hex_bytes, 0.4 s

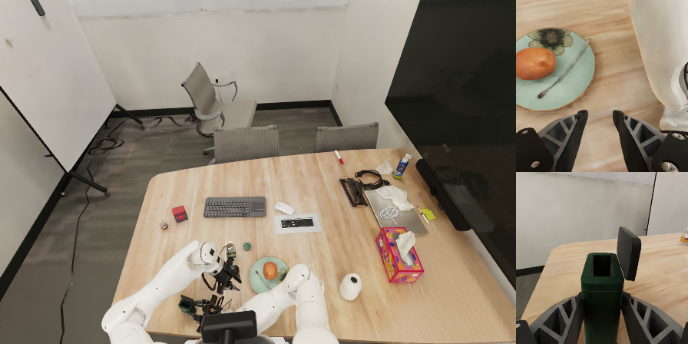R -316 1206 386, -93 21 31, 32 0 95, 32. L -113 1121 449, 47 87 -14, -24 -3 -97, 28. Camera 1248, -2 71 70, 100 3 0

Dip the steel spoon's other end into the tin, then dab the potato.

800800800800800800BC6B3C641A5B5A83F0B21A6A
